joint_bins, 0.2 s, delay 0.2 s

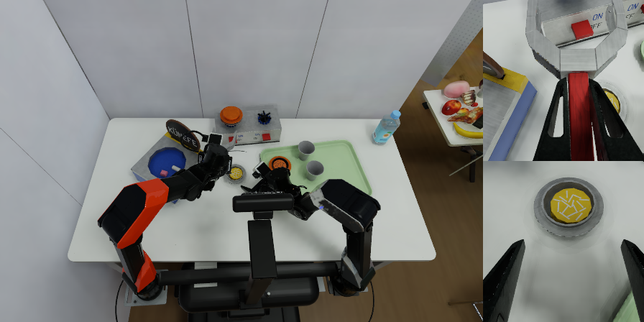R joints 45 111 -37 -47 1 0, 315 -15 55, 61 63 -47, 71 -70 -1, 77. L joints -44 99 -61 -7 28 -16, 365 95 149, 84 -16 -52, -19 -98 -1, 16. Camera -169 40 955, 53 -2 -85, -1 -100 1

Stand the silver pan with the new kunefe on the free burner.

128 132 126 126 128 125 205 128 128 128 128 128 128 0
